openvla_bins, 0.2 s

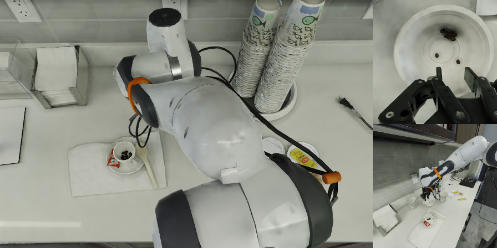R -50 -77 961, 0 44 90, -100 5 -3, 42. Camera 893, -1 -45 -89

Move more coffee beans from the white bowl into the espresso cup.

128 140 130 128 141 153 120
